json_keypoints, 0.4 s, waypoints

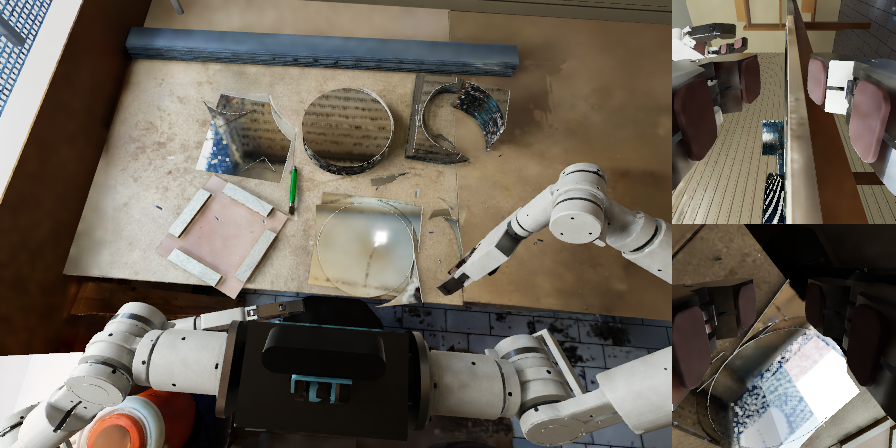R 235 -313 145, -25 21 -94, -71 63 33, 51. L 146 98 5, 25 -97 1, 3 0 -100, 51. Camera 68 -9 1088, 31 2 -95, 8 -100 1
{"right": {"points": [266.0, -337.8, 258.0, 260.6, -335.3, 133.0, 210.3, -290.5, 156.4]}, "left": {"points": [115.8, 214.5, 3.5, 147.2, 98.3, -30.7, 145.3, 98.6, 40.5]}}

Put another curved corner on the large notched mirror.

{"right": {"points": [246.9, -350.4, 255.5, 240.7, -346.8, 130.6, 188.4, -305.2, 154.6]}, "left": {"points": [115.7, 214.4, 3.7, 147.0, 98.2, -30.3, 145.1, 98.5, 40.5]}}
